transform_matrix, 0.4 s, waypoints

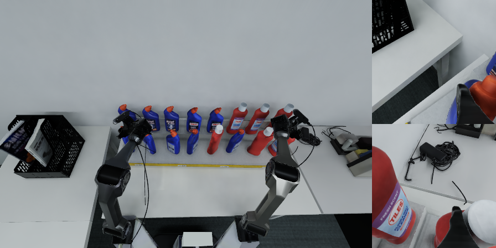R 423 -592 258, 22 -75 -63, -96 -29 1, 39. L 450 351 226, 37 71 -60, 84 -54 -12, 31. Camera -71 30 947, 62 -4 -79, -2 -100 3
right matrix: 0.196 -0.956 0.219 0.423 -0.599 -0.293 -0.745 -0.592 0.776 0.015 -0.630 0.258; gripper: 0.039
left matrix: 0.405 0.836 0.371 0.450 0.461 -0.537 0.706 0.351 0.790 -0.115 -0.603 0.226; gripper: 0.031

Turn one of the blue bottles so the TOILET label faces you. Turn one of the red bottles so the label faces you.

right matrix: 0.194 -0.956 0.221 0.423 -0.598 -0.293 -0.746 -0.592 0.778 0.013 -0.628 0.261; gripper: 0.000
left matrix: 0.400 0.840 0.366 0.450 0.467 -0.531 0.707 0.354 0.789 -0.112 -0.605 0.228; gripper: 0.000
